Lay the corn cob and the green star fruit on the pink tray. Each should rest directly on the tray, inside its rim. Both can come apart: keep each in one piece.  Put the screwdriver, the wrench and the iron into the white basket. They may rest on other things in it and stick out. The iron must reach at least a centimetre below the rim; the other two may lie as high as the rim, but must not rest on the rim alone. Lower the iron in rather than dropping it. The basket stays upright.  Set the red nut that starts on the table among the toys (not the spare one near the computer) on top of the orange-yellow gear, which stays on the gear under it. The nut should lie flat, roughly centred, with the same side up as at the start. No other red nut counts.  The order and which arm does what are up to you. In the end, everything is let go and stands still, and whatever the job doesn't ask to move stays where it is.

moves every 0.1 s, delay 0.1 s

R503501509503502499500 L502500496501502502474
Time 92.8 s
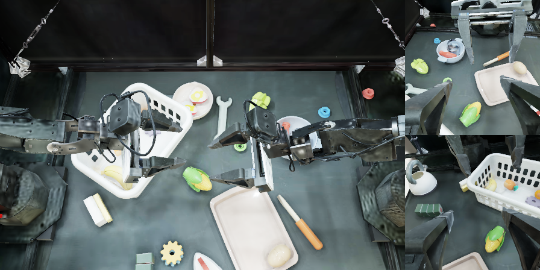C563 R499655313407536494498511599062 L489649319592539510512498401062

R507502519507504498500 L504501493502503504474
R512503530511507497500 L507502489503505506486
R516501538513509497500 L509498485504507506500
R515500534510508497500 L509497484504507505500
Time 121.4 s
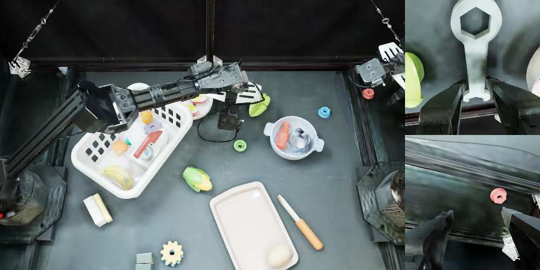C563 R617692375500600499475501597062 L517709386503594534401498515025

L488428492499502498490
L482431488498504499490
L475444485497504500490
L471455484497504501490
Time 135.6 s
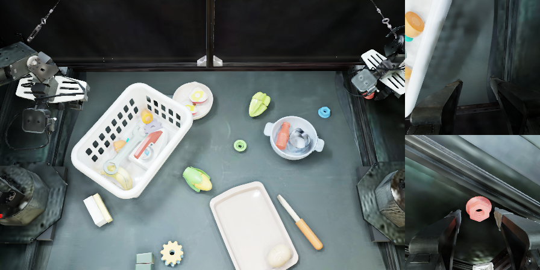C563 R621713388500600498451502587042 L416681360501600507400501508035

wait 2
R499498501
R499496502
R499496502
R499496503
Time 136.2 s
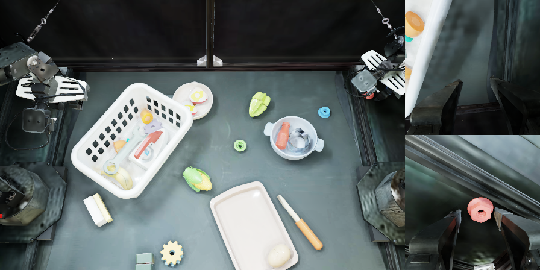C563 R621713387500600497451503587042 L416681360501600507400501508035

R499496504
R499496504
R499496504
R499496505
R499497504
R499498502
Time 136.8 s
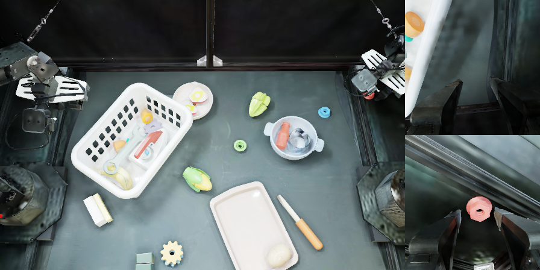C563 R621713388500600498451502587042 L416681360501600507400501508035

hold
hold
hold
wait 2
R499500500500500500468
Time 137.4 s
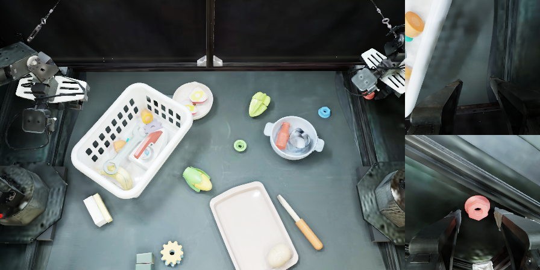C563 R621713388500600498451502587042 L416681360501600507400501508035

R499500500500500500468
R499500500500500500481
R500500500500500500488
R500500500500500500488
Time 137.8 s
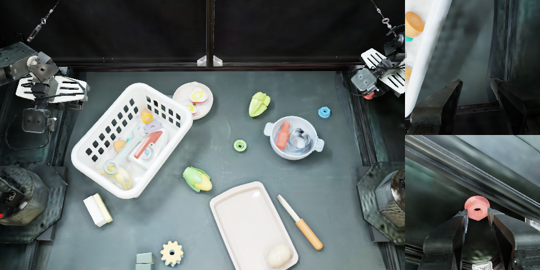C563 R621713388500600498451502587023 L416681360501600507400501508035

R500500500500500500488
R500490500
R499480499
R491466493
R482457486
R474463480500498500490
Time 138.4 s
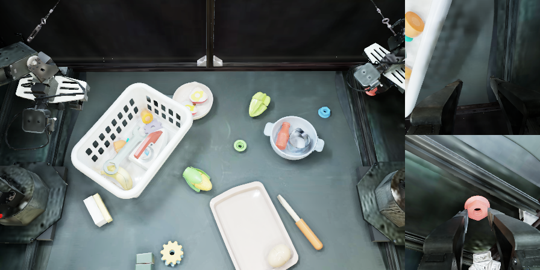C563 R618702386500600498451502587023 L416681360501600507400501508035

R471473478
R472482474
R471488472
R470491471498498500490
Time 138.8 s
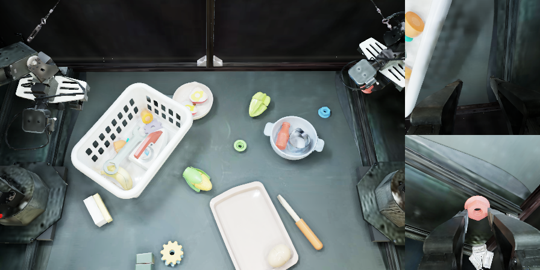C563 R608692379500600500450500587023 L416681360501600507400501508035

R474495474
R474498474
R473499472
R478500478
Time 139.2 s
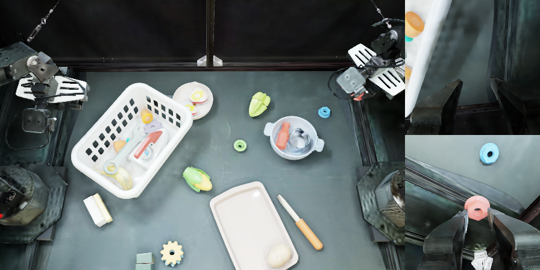C563 R598690371500600500449500586023 L416681360501600507400501508035

R478501477498498500490
R475502474
R481503480
R479504479498498499490
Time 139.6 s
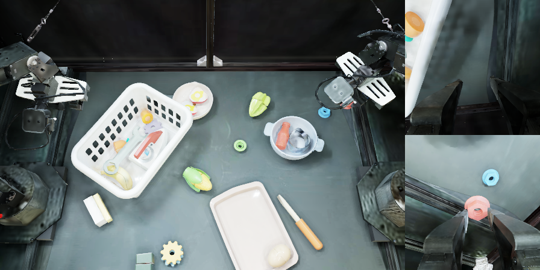C563 R589688364500600500447500585023 L416681360501600507400501508035

R477503477
R471503472498498499490
R470503471498498499490
R471503472498498499490
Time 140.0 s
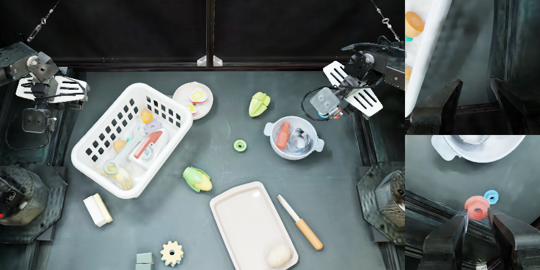C563 R579688357499600500447500585023 L416681360501600507400501508035

R471503472
R471502473
R470501473499498499490
R468501474
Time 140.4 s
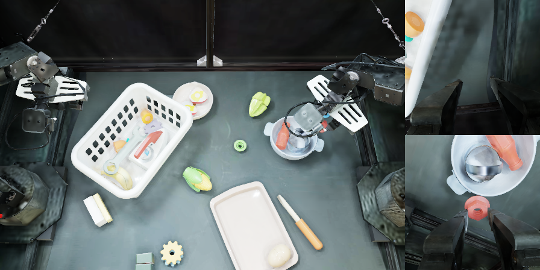C563 R569687347500600499446500584023 L416681360501600507400501508035

R467501474
R477502483
R477502484499498499490
R474501481
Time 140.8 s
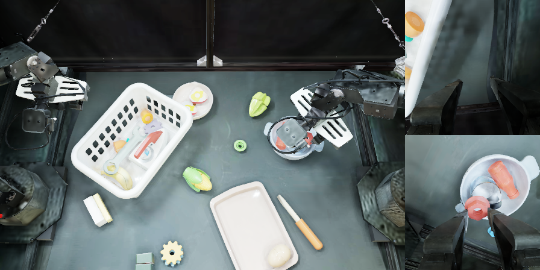C563 R560686339500600499445500583023 L416681360501600507400501508035

R477502483
R475502481
R471502479499499499490
R473502480
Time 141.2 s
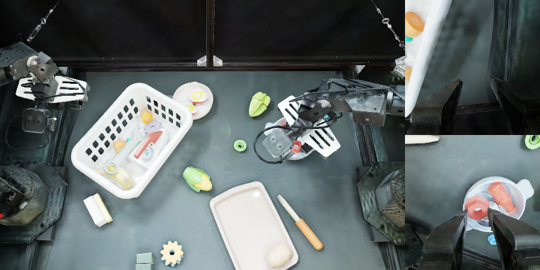C563 R551686332500600499444501583023 L416681360501600507400501508035

R472501478499498499490
R470501477
R468501476499498499490
R466501475
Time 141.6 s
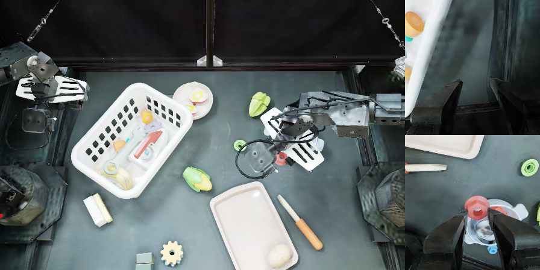C563 R541685324500600498442501582023 L416681360501600507400501508035

R466501475
R468501475500499499490
R468501475
R467501475500498500490
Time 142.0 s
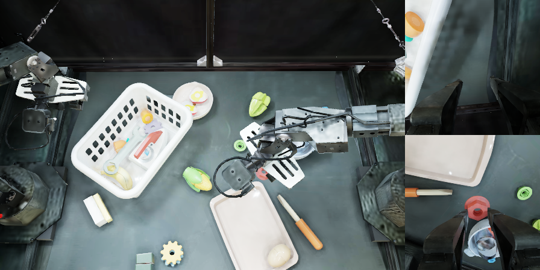C563 R530684315500600498442502581023 L416681360501600507400501508035

R473502480
R472501480
R469500479
R476501482
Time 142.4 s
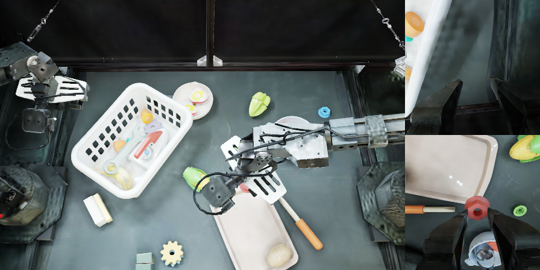C563 R520683308500600498441501581023 L416681360501600507400501508035

R476501481500498500490
R472500480
R468500476
R468500476
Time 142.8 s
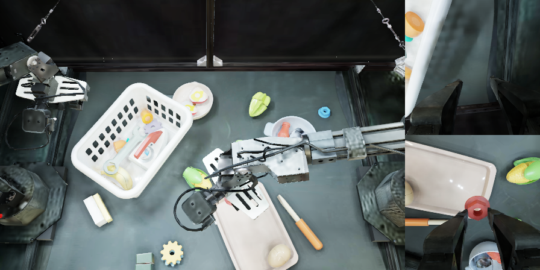C563 R511683300500600498440502580023 L416681360501600507400501508035

R469500477500498500490
R471501478
R472501479
R473502480
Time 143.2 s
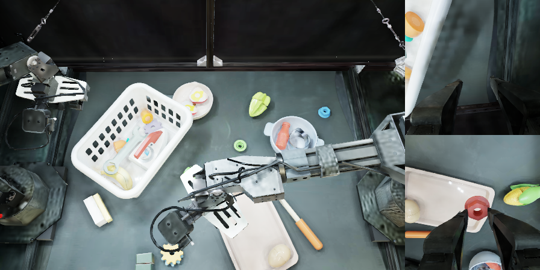C563 R501683293501600498438502579023 L416681360501600507400501508035

R474502481
R475503482500499500490
R476503483
R477504483
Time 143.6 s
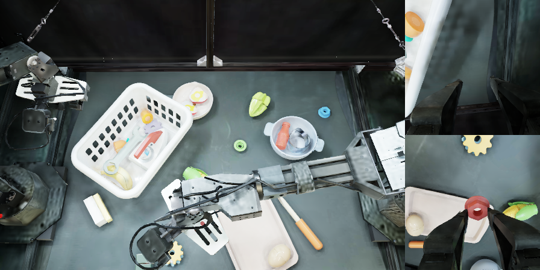C563 R493684286502600499438502578023 L416681360501600507400501508035

R478505484
R479506484500499501490
R480508486
R481509486
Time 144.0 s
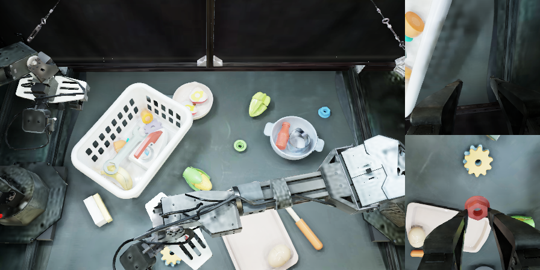C563 R486687280502600499437502578023 L416681360501600507400501508035

R487506491
R491507494
R492510496
R492510497
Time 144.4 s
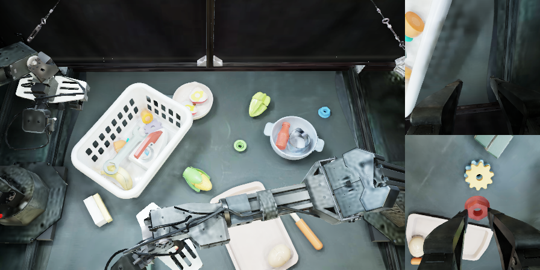C563 R482691278502600499437502578023 L416681360501600507400501508035

R493509496
R493506496499499502490
R494506497
R494505498
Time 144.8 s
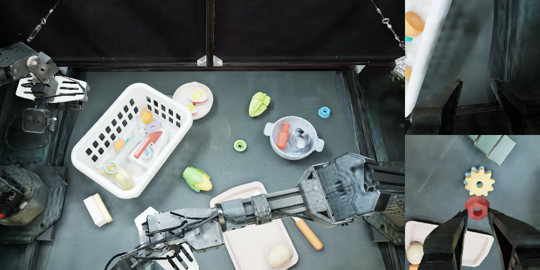C563 R481694277502600499437502578023 L416681360501600507400501508035

R494505497
R495504497
R495501497
R496499498
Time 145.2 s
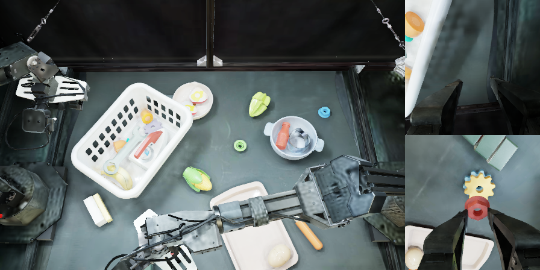C563 R480697276502600499437502577023 L416681360501600507400501508035

R497497498
R497497499
R497497498
R497497499
R498499499
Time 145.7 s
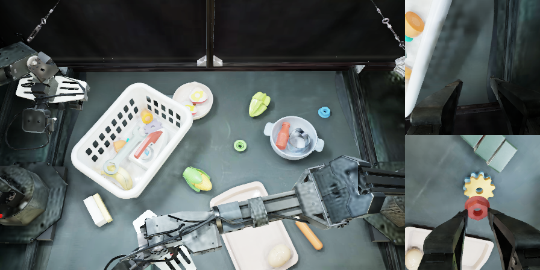C563 R480696276501600498437502577023 L416681360501600507400501508035

hold
hold
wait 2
R499508502
R498515504
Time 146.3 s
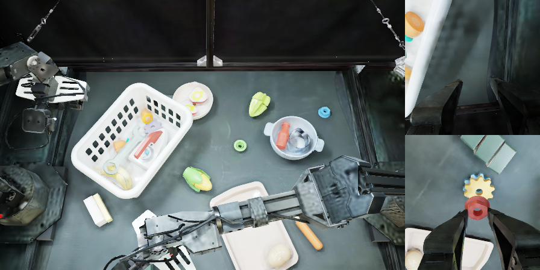C563 R479696276500600498437502577023 L416681360501600507400501508035

R500520506
R501518507
R502517506
R502515505
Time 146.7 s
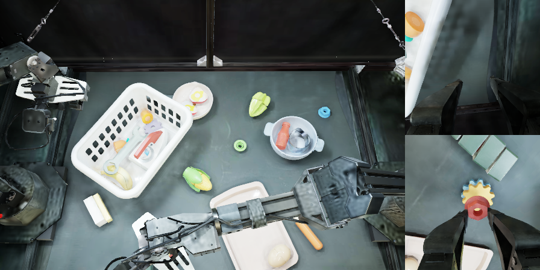C563 R478701276499600498436501577023 L416681360501600507400501508035

R503515505
R503514505
R502513505
R502512505
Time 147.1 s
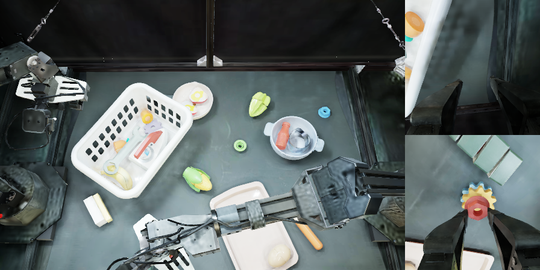C563 R478704276499600498436501577023 L416681360501600507400501508035

R503511505
R503509505
R503507505
R503505505
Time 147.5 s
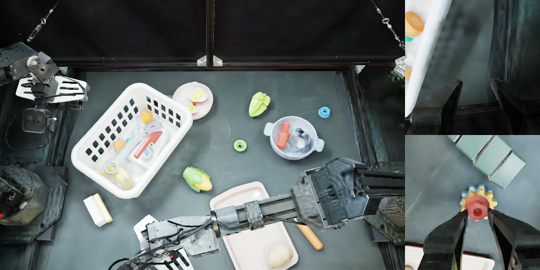C563 R478706276499600498436501577023 L416681360501600507400501508035

R503505505
R503504505
R503504505
R501502505
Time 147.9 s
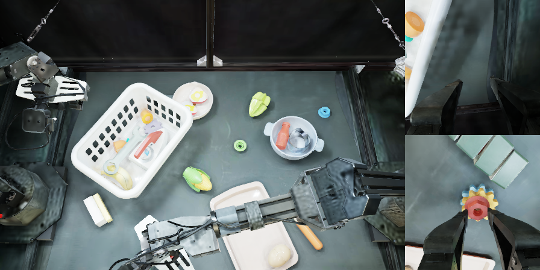C563 R479707276500600498436502577023 L416681360501600507400501508035

R501502504
R501502503
hold
hold
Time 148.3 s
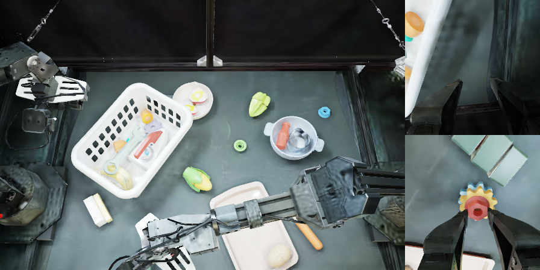C563 R479707277501600498436502577023 L416681360501600507400501508035

hold
hold
R499499500500500500540
R500499500500500500540
R500498500500500500529
